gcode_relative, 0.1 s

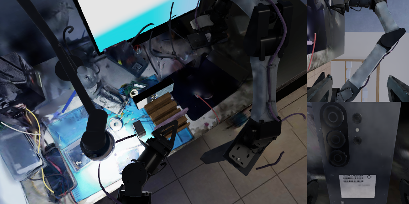R 386 -591 29, 4 7 -100, 84 -54 -1, 89. L 229 -127 179, 8 -100 -2, 2 -2 100, 61. Camera 184 12 762, 23 -26 -94, -75 -66 0

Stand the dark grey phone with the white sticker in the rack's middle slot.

T1 G91 G1 X-0.6 Y-0.1 Z-3.1 A0.0 B0.0 C0.0 S89.6
T2 G91 G1 X0.0 Y0.0 Z0.0 A0.0 B0.0 C0.0 S60.4
